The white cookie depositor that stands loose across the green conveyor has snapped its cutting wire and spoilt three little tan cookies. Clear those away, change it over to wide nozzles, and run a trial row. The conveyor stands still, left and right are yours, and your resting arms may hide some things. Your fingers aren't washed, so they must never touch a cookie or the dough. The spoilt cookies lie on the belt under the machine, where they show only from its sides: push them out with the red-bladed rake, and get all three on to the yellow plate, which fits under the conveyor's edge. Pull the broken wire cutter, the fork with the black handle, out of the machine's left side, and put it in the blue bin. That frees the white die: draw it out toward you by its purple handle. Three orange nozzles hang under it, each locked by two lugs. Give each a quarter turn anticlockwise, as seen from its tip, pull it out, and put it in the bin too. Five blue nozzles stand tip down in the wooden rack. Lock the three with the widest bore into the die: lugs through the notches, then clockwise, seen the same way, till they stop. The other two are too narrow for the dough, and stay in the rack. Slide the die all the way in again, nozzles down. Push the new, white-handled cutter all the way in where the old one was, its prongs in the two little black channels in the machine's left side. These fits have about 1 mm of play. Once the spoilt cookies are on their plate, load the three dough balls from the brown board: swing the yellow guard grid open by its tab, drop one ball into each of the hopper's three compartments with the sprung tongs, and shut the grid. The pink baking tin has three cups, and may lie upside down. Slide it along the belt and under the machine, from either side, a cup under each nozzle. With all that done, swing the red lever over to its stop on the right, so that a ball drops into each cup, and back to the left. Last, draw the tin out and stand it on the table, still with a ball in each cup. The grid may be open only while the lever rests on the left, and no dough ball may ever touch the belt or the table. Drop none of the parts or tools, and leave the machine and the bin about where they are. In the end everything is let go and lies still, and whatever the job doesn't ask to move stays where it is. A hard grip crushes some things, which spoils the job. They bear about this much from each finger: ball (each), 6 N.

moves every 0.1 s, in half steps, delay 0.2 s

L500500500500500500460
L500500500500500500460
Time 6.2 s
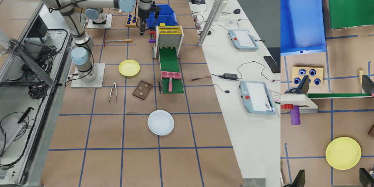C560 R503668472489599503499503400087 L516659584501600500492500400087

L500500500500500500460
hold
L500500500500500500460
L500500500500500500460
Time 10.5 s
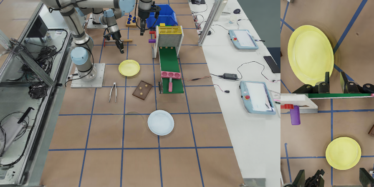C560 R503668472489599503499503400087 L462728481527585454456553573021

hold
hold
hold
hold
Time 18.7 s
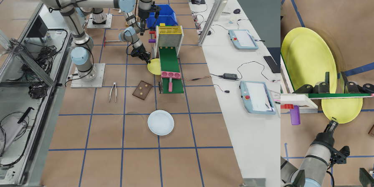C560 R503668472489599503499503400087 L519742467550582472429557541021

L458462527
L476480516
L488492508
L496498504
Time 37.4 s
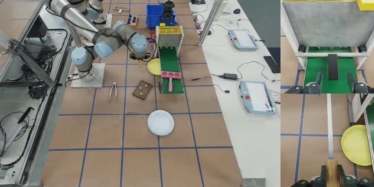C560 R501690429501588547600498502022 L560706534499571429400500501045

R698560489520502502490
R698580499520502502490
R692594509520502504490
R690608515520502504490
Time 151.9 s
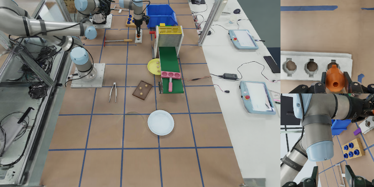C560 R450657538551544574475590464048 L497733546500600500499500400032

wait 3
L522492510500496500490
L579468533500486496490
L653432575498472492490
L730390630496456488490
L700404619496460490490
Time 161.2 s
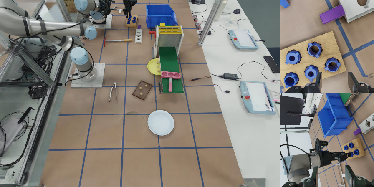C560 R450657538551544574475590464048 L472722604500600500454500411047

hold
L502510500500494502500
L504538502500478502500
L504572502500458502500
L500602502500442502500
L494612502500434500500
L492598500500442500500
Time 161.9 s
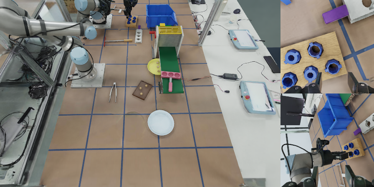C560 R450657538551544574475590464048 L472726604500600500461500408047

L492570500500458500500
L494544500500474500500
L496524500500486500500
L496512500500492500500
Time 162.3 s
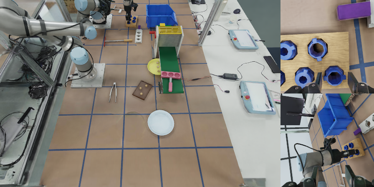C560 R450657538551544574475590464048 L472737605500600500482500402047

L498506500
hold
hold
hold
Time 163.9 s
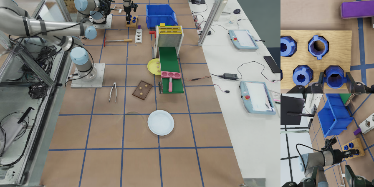C560 R450657538551544574475590464048 L471738605500600500488500401039

L502468500
L502476500
L502486500
L502492500
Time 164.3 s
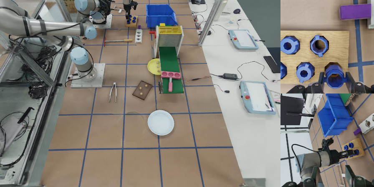C560 R450657538551544574475590464048 L471734605500600500488500401039

L502496500
hold
hold
hold
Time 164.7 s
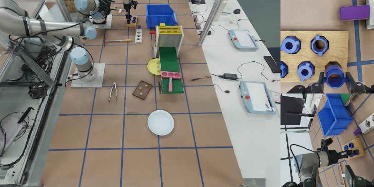C560 R450657538551544574475590464048 L471733605500600500488500401039

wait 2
L498500498498500502490
L498500494496500506490
L494500486492500514490
L490498478486500524490
L485496468481500532490
L479490458477498542490
L475480450473498548490
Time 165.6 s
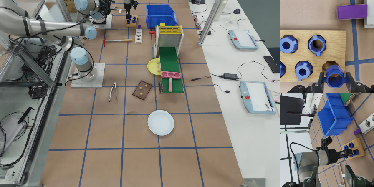C560 R450657538551544574475590464048 L471732603495600497488497401039

L471470444469496555490
L469456441467494561490
L469444437465492565490
L469430437465492567490
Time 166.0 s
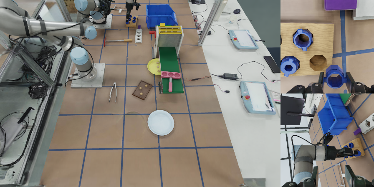C560 R450657538551544574475590464048 L468730598476596486491484402039

L473418436467490567490
L477410438467488567490
L481404440471488563490
L487402446473488560490
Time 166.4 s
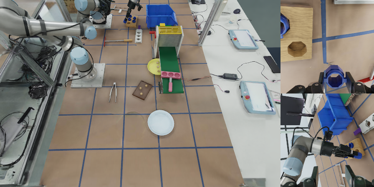C560 R450657538551544574475590464048 L465724591455585474499470405039

L491406452477488554490
L495414458481488548490
L499428468485490538490
L502446476488492528490
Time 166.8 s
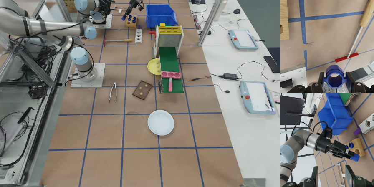C560 R450657538551544574475590464048 L463711583435565461515460410039

L502466486492496518490
L500480492496498510490
L500490496498500506490
L500496498
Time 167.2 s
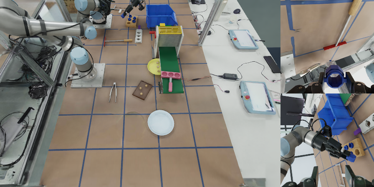C560 R450657538551544574475590464048 L463704580429554455523458412039

hold
hold
L496498496498498504490
L484490484494496512490
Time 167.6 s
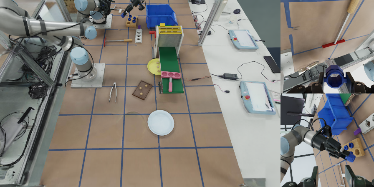C560 R450657538551544574475590464048 L463703580428552455524458413039

L467474467486494526490
L449456449481490542490
L437432431473486558490
L435410417469482573490
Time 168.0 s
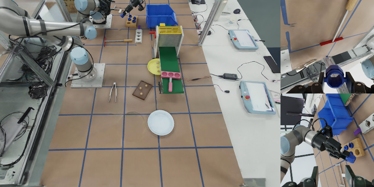C560 R450657538551544574475590464048 L462702579427549453526457414039

L440388409469476585490
L456372405470472595490
L478364406474470600490
L502364410478468602490
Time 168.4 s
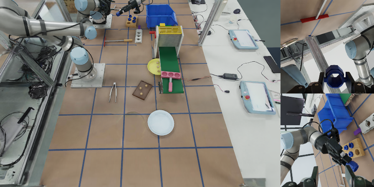C560 R450657538551544574475590464048 L453692569420519443545457422039

L525372418484468600490
L543386427488470594490
L551406437493474584490
L553428451497480570490
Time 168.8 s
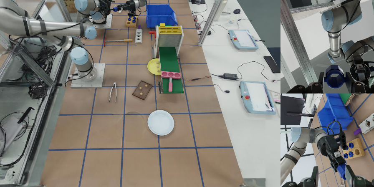C560 R450657538551544574475590464048 L451678559426484434567471432039

L543450463499486552490
L530470477501490532490
L518484488500494518490
L510492494500496508490
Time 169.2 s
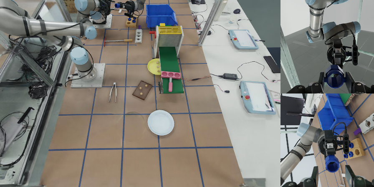C560 R450657538551544574475590464048 L457666551443460428580495440039

L504496498
hold
hold
hold
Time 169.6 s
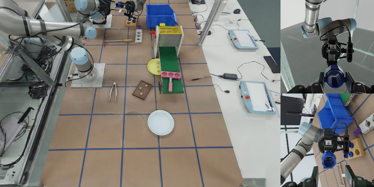C560 R450657538551544574475590464048 L459664550448456427581501442039

hold
R510504514
R533518545
R553536577
R555544587
R545538571
R529526548
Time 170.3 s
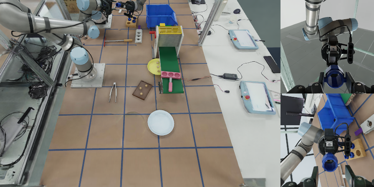C560 R453659542551544574475590464048 L459664550449455427582501442039

R514516528
R506508514
R504502506
hold
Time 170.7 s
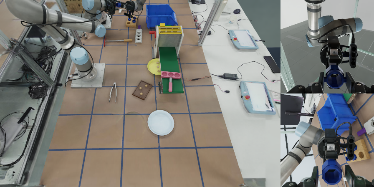C560 R458663549551544574475590464048 L459664550449456427582501442039

hold
hold
R500500500500500500460
R498500498500500500460
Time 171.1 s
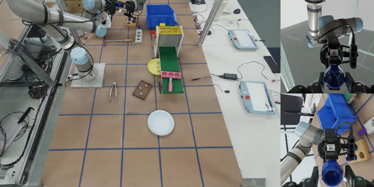C560 R458663549551544574475590464048 L459664550449456427582501442039

R498500498500500500460
hold
R498500498500500500464
R500500500500500500468
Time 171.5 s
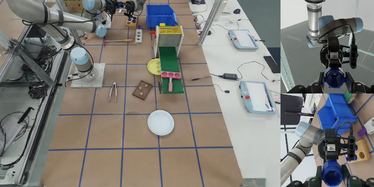C560 R458663549551544574475590464034 L459664550449456427582501442039

R500500500500500500468
R500500500500500500468
L500500500500500500514
L502500500500500500510
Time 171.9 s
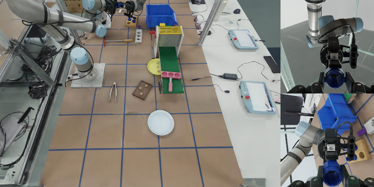C560 R458663549551544574475590464032 L459664550448456427582501442039

L502500500500500500510
L500500500500500500510
L504502504500500502510
L504504506
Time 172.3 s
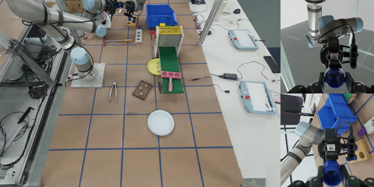C560 R458663549551544574475590464032 L459664550448456427582501442039

L506506510
L508508510
L508508512
L508508510
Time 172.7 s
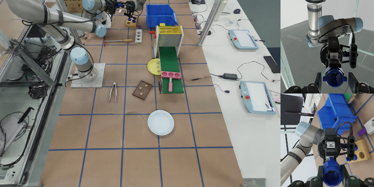C560 R458663549551544574475590464032 L459664550449455427581501442049

L508508510
L508508510
L506506508
L506506508
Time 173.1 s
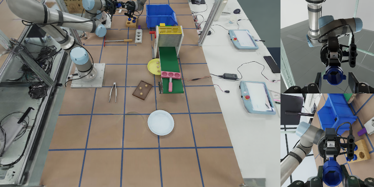C560 R458663549551544574475590464032 L460665552449455427581501442049

L506506506
L506506506
L506506506
L504504506
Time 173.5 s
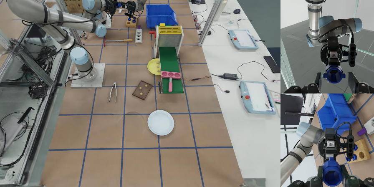C560 R458663549551544574475590464032 L461666553449455427581502442049

L504504508
L504504508
L504506508
L506506506
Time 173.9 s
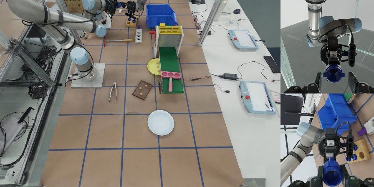C560 R458663549551544574475590464032 L461666553449455427581502442049

L506506506
L504504506
L504504504
L502502502
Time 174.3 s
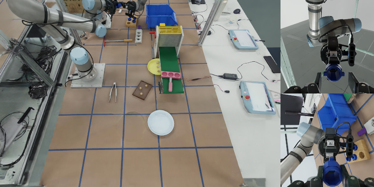C560 R458663549551544574475590464032 L462667554449455427581502442049

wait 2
L498504502500502498500
L492508504502504496500
L482514506506508494500
L468524511510512490500
L454536515516518486500
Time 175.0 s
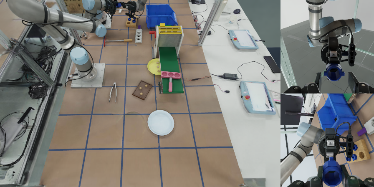C560 R458663549551544574475590464032 L462667555448456427581501441049

L442548519520522482500
L434562523528528480500
L430578529534530475500
L431592535542532471500
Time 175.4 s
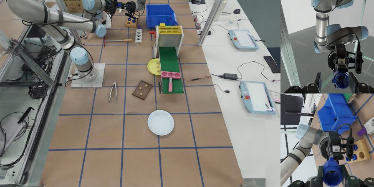C560 R458663549551544574475590464032 L457672556441463429577500436049

L433608541549532467500
L441620547559532465500
L453632553567530461500
L467640561575524459500
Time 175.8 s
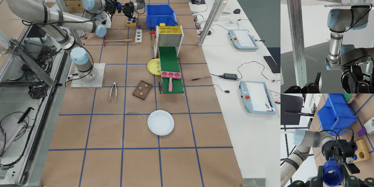C560 R458663549551544574475590464032 L449682560428481433568503427049

L485646566581518457500
L505648574587512453500
L527644582591504450500
L547638587595496448500
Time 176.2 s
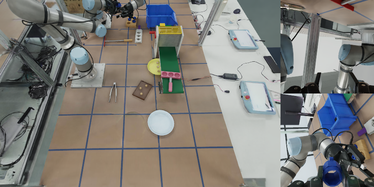C560 R458663549551544574475590464032 L444696566421509440561513422049

L568626593595486446500
L584612597595476444500
L598594600591468442500
L610574602587460441500
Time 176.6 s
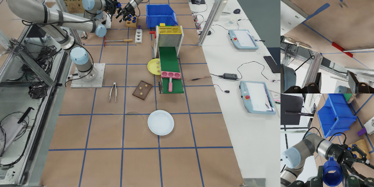C560 R458663549551544574475590464032 L448716577427551454566531431049

L616554602583456439500
L618534600577452439500
L616516598569448441500
L612498592561448443500
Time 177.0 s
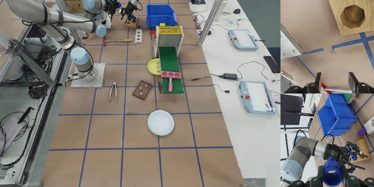C560 R458663549551544574475590464032 L461726590449581470582535455049

L603486586553448445500
L591476578545452449500
L579472569537456453500
L565470557529462459500
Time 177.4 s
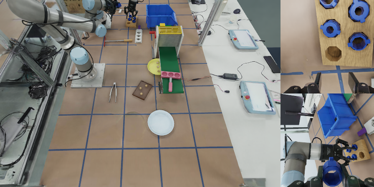C560 R458663549551544574475590464032 L474727601476596486596522482049

L551472545523470468500
L537478531516478476500
L522484520510486484500
L512490512506492490500
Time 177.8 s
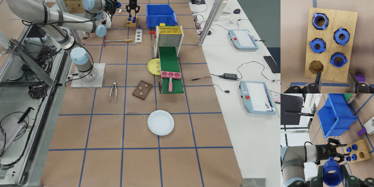C560 R458663549551544574475590464032 L483724608494600497600506500049

L504494506502496496500
hold
hold
hold
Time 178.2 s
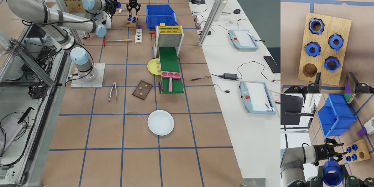C560 R458663549551544574475590464032 L485723610500600500600500504049

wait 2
R506504502498500500490
R520514512490500502490
R542530523480498506490
R569550539468496509490
R593572552456492513490
R613598562446488517490
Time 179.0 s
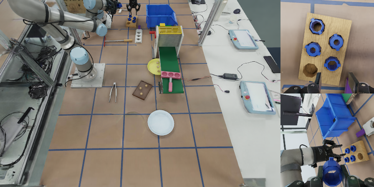C560 R460665550551547572474588461032 L485722610499600500600501505049

R625622570436484521490
R629646572428480523490
R627666570422474525490
R619682566418468529490
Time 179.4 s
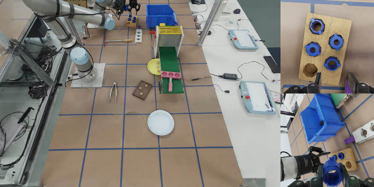C560 R473675557544564562471576442032 L485722610499600500600501505049

R607692558417464531490
R591696548419460533490
R575694537423458533490
R558684527429456533490
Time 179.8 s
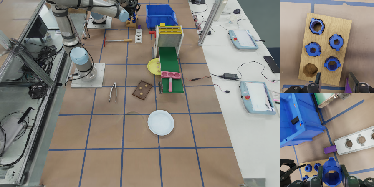C560 R487693565532584544471553420032 L485722610499600500600501505049

R544668517437458533490
R532646509445462531490
R520620504456468527490
R512588502468476519490
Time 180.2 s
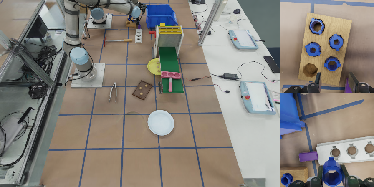C560 R496718569512598516483518403032 L485722610499600500600501505049

R506556500480484512490
R502532500488490506490
R502518500494496504490
R500508502
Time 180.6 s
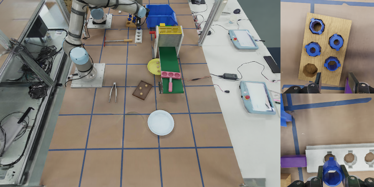C560 R498730569502600502493502400032 L485722610499600500600501505049

R500504502
hold
hold
hold
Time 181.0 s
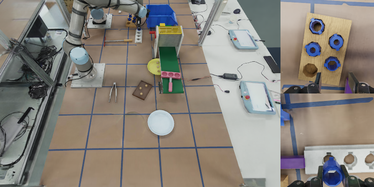C560 R498731569500600500494501400032 L485722610499600500600501505049

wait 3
R500514500
R498540504
R496554504
R496548504
R496536502
